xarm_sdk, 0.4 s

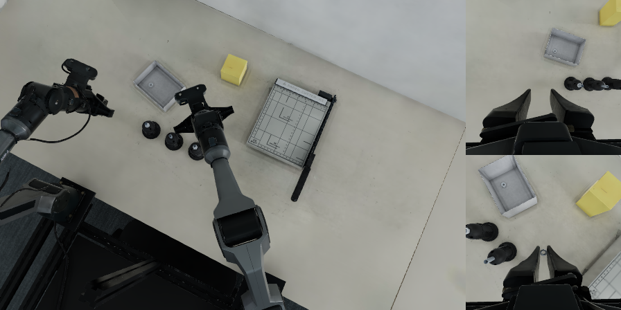R 370 54 81, 26 26 -93, 72 -69 1, 11. L 275 316 146, 34 -1 -94, -1 -100 1, 34. Camera 130 -156 1101, 17 8 -98, 43 -90 0
right.set_servo_cartesian([369.8, 54.5, 81.2, 179.4, -21.4, 46.3])
right.set_gripper_position(96)
left.set_servo_cartesian([275.3, 316.1, 145.9, 179.6, -19.6, -0.3])
left.set_gripper_position(289)

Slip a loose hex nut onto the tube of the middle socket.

right.set_servo_cartesian([315.8, 84.6, 102.4, 179.8, -30.0, 52.5])
right.set_gripper_position(0)
left.set_servo_cartesian([275.2, 316.0, 145.8, 179.7, -19.7, -0.3])
left.set_gripper_position(291)
